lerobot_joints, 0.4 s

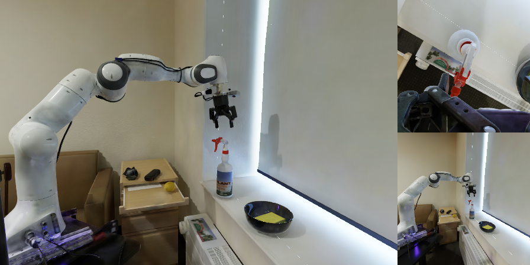R joints -17 40 -30 -57 18 101 152, 639 -440 369, 13 -12 -98, -27 -96 9, 87. Camera -380 -805 479, 89 44 -13, 45 -89 1
{"j1.pos": -16.8, "j2.pos": 40.3, "j3.pos": -30.1, "j4.pos": -56.5, "j5.pos": 18.2, "j6.pos": 101.4, "j7.pos": 152.2, "grip.pos": 99}

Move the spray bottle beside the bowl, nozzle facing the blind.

{"j1.pos": -17.5, "j2.pos": 43.1, "j3.pos": -29.5, "j4.pos": -52.6, "j5.pos": 20.8, "j6.pos": 100.9, "j7.pos": 151.6, "grip.pos": 100}
